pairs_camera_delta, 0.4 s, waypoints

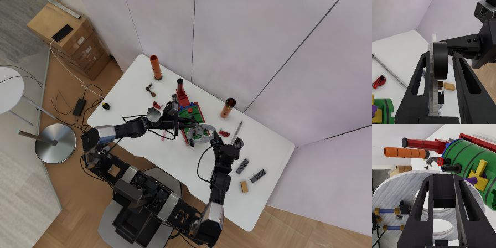R 142 49 1007, -7 -71 70, 41 62 67, 20. L 28 -3 960, 99 1 11, 7 71 -70, 24. Camera 1323, 0 -26 -97

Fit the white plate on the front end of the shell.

R: rotation rx=+0.0 ry=+0.0 rz=+0.0 grip=+13 | L: position x=+0 y=-1 z=+1 rotation rx=-0.1 ry=-0.2 rz=-0.4 grip=-24
